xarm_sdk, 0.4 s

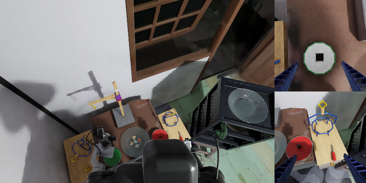R 235 -224 206, 79 11 -61, 13 -99 -1, 103. L 315 312 47, 48 14 -86, 28 -96 1, 97. Camera 48 59 1342, 46 -1 -89, -4 -100 -1
right.set_servo_cartesian([235.3, -224.1, 205.7, -178.8, -52.6, 6.7])
right.set_gripper_position(850)
left.set_servo_cartesian([315.0, 312.3, 46.6, 179.5, -30.1, 16.6])
left.set_gripper_position(800)

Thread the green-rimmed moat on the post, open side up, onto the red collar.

left.set_servo_cartesian([329.1, 317.7, 18.1, 179.9, -29.9, 16.0])
left.set_gripper_position(756)
